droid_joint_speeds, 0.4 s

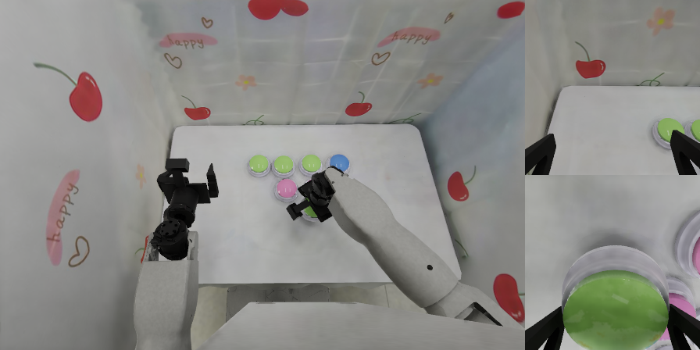R joints -4 -23 37 96 70 -7 85, 404 -101 87, -1 -1 -100, 87 49 -1, 79. L joints -31 3 3 -125 4 27 0, 441 244 295, 92 0 -39, 1 -100 1, 89. Torso joints -130. Base. Head 0 66. Camera 160 59 901, 40 1 -92, 0 -100 -1

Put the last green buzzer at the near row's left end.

[-0.42, 0.38, 0.34, -0.47, 0.05, 0.16, 0.02, 0.35, 0.00, 0.00, 0.00, 0.00, 0.00, 0.00, 0.00, 0.01, 0.000, 0.000, 0.000, 0.000, 0.00, 0.00]
